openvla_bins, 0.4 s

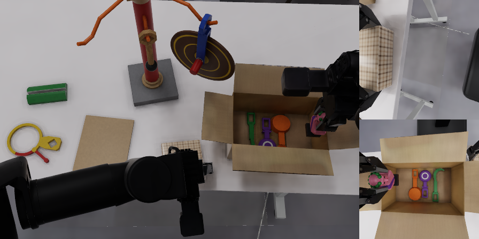R 314 -1 762, 0 42 91, 6 -91 42, 31. L 10 127 883, -2 8 100, -99 11 -3, 94. Camera 861, 0 -40 -91

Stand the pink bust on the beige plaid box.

128 126 127 129 128 128 0 128 128 128 128 128 128 216
